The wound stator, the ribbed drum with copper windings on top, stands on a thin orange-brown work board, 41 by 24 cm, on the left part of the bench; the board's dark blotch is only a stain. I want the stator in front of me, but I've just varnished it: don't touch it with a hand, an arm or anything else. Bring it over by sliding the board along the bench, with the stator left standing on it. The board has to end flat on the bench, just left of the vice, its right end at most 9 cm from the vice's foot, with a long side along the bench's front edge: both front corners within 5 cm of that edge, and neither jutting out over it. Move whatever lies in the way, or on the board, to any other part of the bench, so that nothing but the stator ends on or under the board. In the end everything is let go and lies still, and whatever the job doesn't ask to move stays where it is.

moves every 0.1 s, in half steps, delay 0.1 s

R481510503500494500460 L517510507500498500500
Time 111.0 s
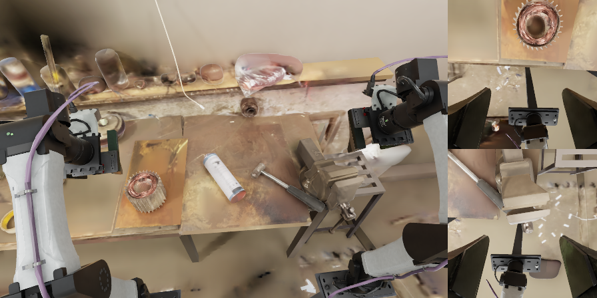C551 R594630355493588548599502512087 L419628335494587549599499513087

R464520504503488499460 L534518517500494500500
R436536508503476497474 L566536530500488500500
R417538511508470497500 L587540541504482502500
R408532513514468497500 L596542549508474501500
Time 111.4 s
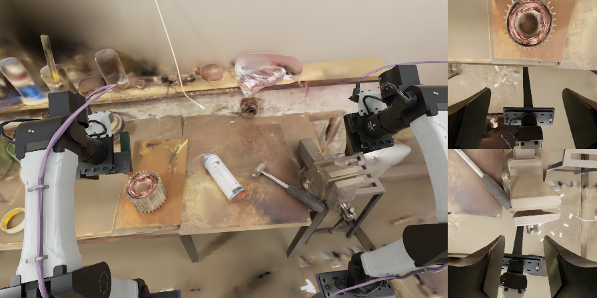C551 R587636356488590543598503521048 L426634337495589545599499513087

R408530518519470497500 L595538553512468503500
R409530520519472497500 L592538559514462502500
R410532523520472498500 L591546562512462503500
R414536524522470500500 L593556568508462501500
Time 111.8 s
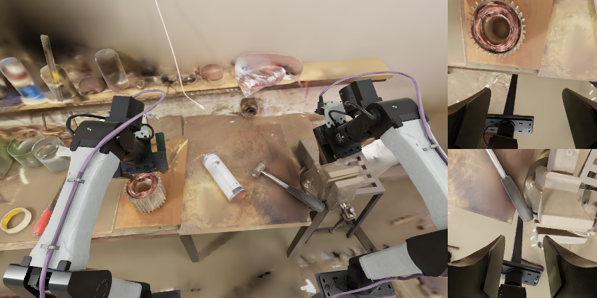C551 R571645356481589541591501541047 L445642343491588546598500519087

R416544525521470502500 L593560568506462502500
R426552525523466503500 L594558566506462500500
R432560528524462504500 L596554565508462501500
R447572528524460504500 L599542568513464501500
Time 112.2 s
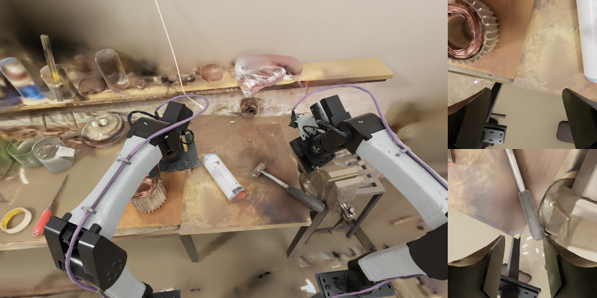C551 R559657357474588540583499556047 L462654352484590541595503530087

R453574528526458506500 L603536570515466500500
R455572529526460511500 L602536567513466499500
R452570532525462513500 L602542562511466500500
R448556535522468514500 L583550557508470501500
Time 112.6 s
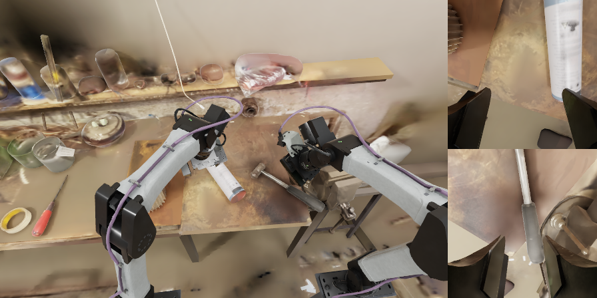C551 R556674358469587539573495568047 L481663362479588542591501542087

R447548538521472513500 L560560547503474503500
R445548542517476511500 L519566536500480506500
R447552538513478510500 L493566536500484506500
R457532530511484509500 L484542523502488505500
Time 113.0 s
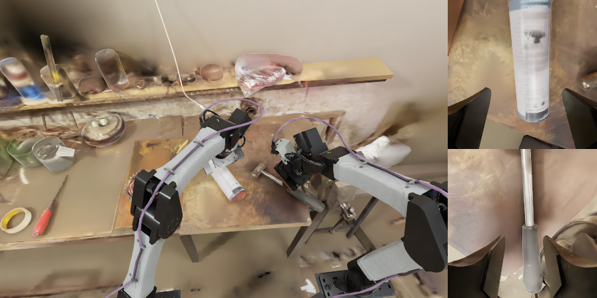C551 R551684362463583541566493575047 L492674370476588541587500550087

R466512518509488508500 L484524517502492505500
R476494511508490508500 L483516510502492505500
R478494506506490507500 L482514507500494506500
R482496501503492503500 L482514506500494506500
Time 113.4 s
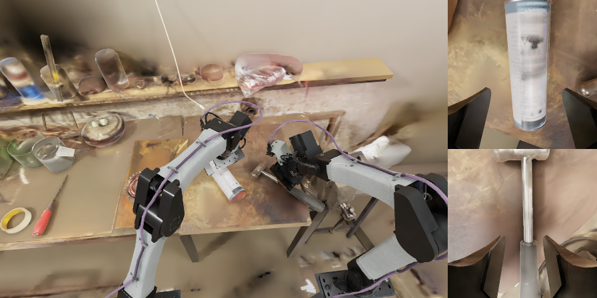C551 R549687365460582542564492576047 L493676372476588542586499551087

R483498499503492503500 L481514503499494508500
R486498498501494503500 L484514502499496508500
R492500499 L487512499498496506500
L492508499
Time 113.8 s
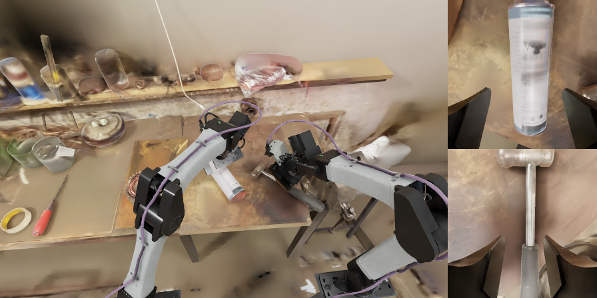C551 R547687365458581542562492578047 L491677373473587542585500553087

L496502498
hold
L500498496
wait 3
R506510511 L512514498
R510520524 L522530500
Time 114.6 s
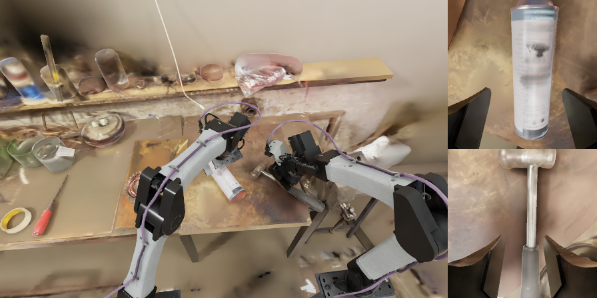C551 R546687365457580541561492579047 L490678373472587541584501554087

R509528525 L519544501
R507526525 L514554504
R505522524 L512554507
R503524519 L512548514505502498500
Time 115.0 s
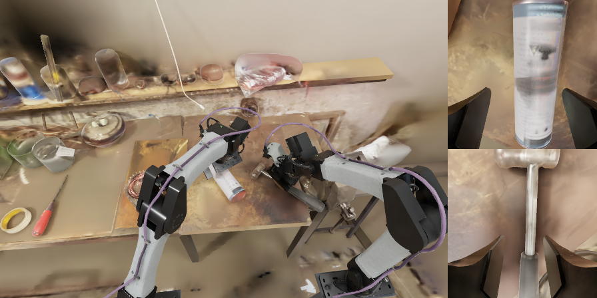C551 R546692367458581540560493579047 L490685372470587538583504555087

R505532515 L512546518506504496500
R503534512 L512546518506504496500
R503532512 L510548517506504496500
R503530514 L506554516
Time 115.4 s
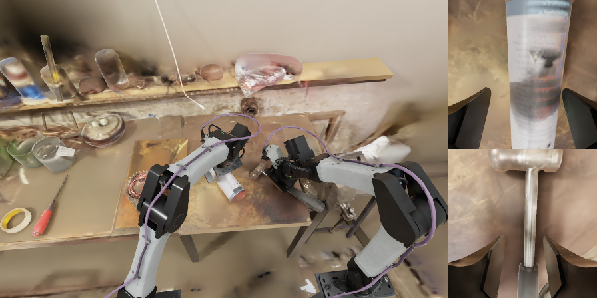C551 R545697368457581540560492580047 L490692373471587539583503555087

R503520512504502502494 L505540513
R505512509504502502494 L505522513
R506504507502502501491 L505508513
R507504505502502501494 L504502510
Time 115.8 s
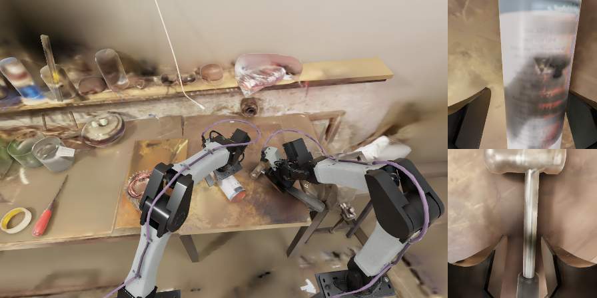C551 R545700370457581541560492580041 L491697373471587539583503555087

R507504503500502500491 L503504508
R508506501500502500494 L503504508
R508506501498502499466 L502502505500504500460
R508506501498502499469 L502502505500504500460
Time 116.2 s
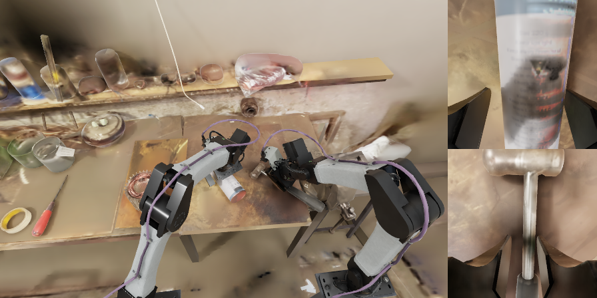C551 R545700370457580542560491579024 L491698374472587541583502555080

R507506499497502501484 L500502504500504500460
R510506498498502499487 L501502503500502500460
R508506497498502499487 L501502503500502500460
R507506499498502499487 L499502502500502500460
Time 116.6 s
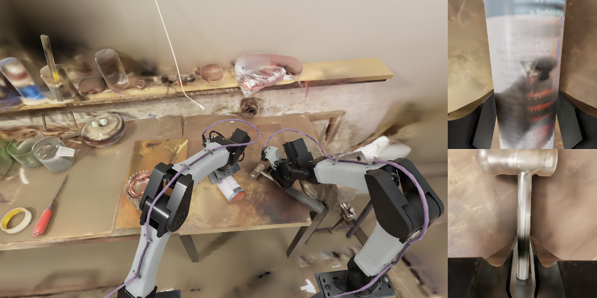C551 R545700370457580542560491579014 L491698374472587541584501554066

R500486511503502503490 L501488507503500499490
R491464522510502507490 L502474512
R477448529512500507490 L498456514505500498490
R466434535514500508490 L497440518508498497490
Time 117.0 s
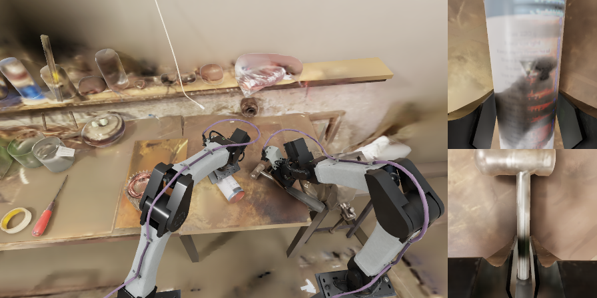C551 R545700370456580542561492579014 L491697375472587541584502554066

R453422539514500508490 L495428517508498497490
R446412545516500509490 L495416517505498498490
R446418545518502510490 L497428512
R460428539518502510490 L498444504
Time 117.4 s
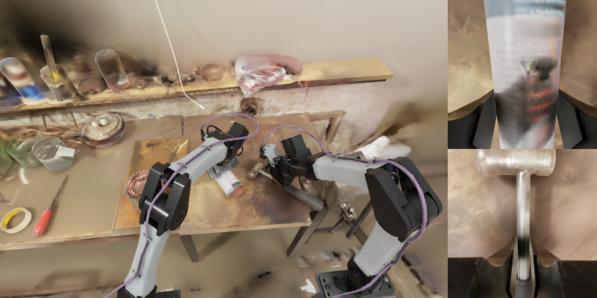C551 R542697371456580540560493580014 L490692378473586543584500554066

R472440536516504509490 L497470492
R477444534517506507490 L498476490
R476444536518504508490 L500474496
R475440539518504508490 L501474498
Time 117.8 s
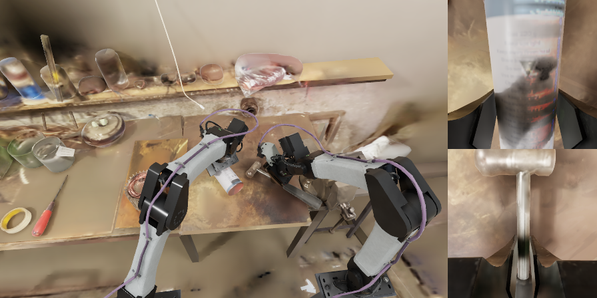C551 R541696371456581540559493580014 L490690378472586543584500554066

R476442537518504508490 L503474499
R480452531516502509490 L506476502505500498490
R489470515511502505490 L504480502505500498490
R497482507507500503490 L504482502
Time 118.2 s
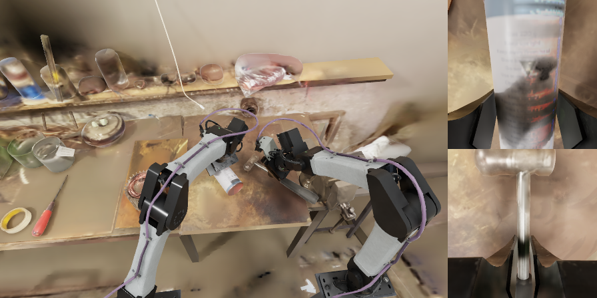C551 R539691375455578544561491579014 L489689378472586542584501554066

R497482507507500503490 L504482502
R497482507507500503490 L504484502
R497482507507500503490 L504484502
R498486506507500503490 L503484503
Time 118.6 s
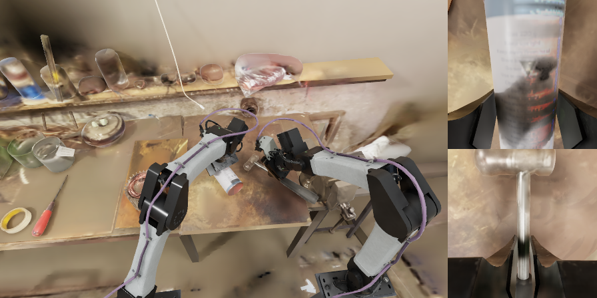C551 R539691375455577545561490579014 L489689378472586542584501554066

R497492503 L501484503
L501486503
R502508496 L501488503
R503510493 L499494502
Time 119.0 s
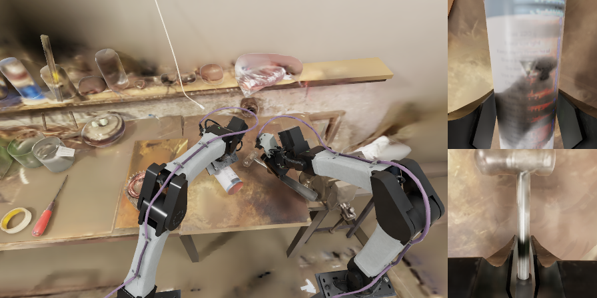C551 R538688377453574548561488578014 L489687378472586543584500554066

R505510493
R504510495 L500504500
R504510495 L500504500
R504508495 L500504500
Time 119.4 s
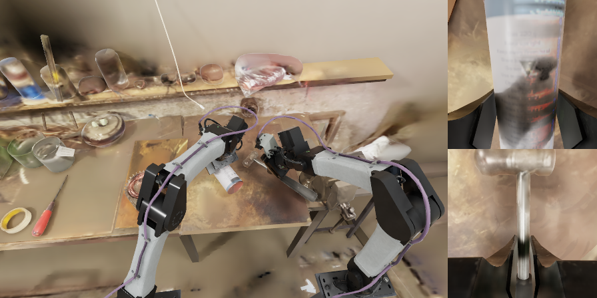C551 R538688377454575548561488578014 L489686378473586544584499554066

R502506496 L500504500
R501504498 L500504500
L500504500
L500504500
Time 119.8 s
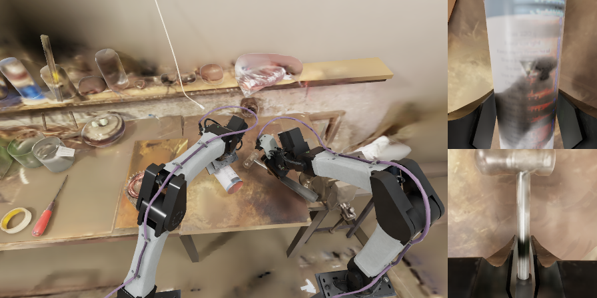C551 R538689376454575547561488578014 L489686378473586544584499554066

R484504523494508498490 L478504521500506500490
R468508550493514497490 L455502544502510501490
R459510581489524495490 L425502575503518503490
R461516597487530495490 L403500600506522502490
R488522595483536493490 L397500615506528500490
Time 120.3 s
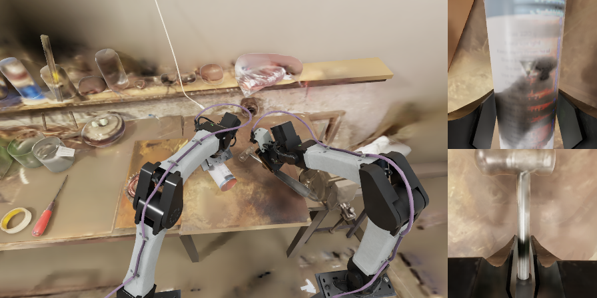C551 R532688385456575550566489575014 L481685383472585544586502552066

R509526591480538491490 L404506620506534500490
R530528589480540491490 L412522615504538502490
R545528589482542492490 L413542609499542502490
R567530589483546493490 L405554592497544501490
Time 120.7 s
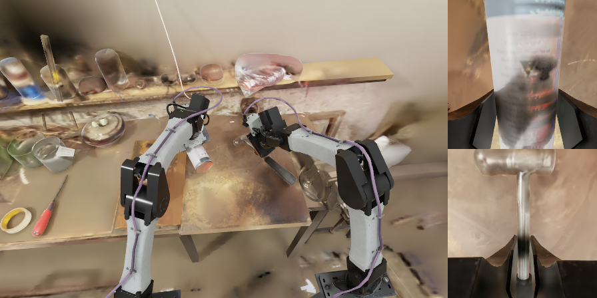C551 R528687401463576554576491565014 L462679400474582552589500545066

R576532588484546491490 L393550583498544499490
R580534584486546492490 L385544567500544500490
R581534580485544494490 L380534562505544498490
R584536573485542494490 L381534550507544499490
